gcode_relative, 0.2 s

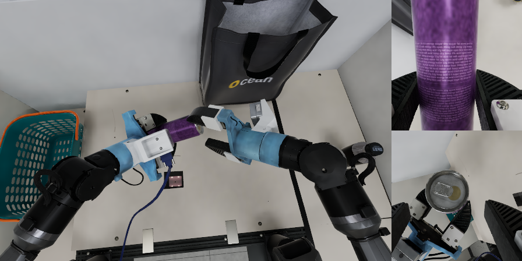R 312 -72 444, 47 71 -53, -37 -38 -85, 89. L 337 20 384, 51 -51 -70, -86 -26 -44, 55. Camera 160 -44 880, 34 -3 -94, -10 -99 -1

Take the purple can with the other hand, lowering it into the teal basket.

T1 G91 G1 X-18.5 Y-29.3 Z6.0 A-8.6 B-5.6 C2.7 S89.7
T2 G91 G1 X7.2 Y48.3 Z-2.0 A-1.3 B2.5 C8.3 S48.6
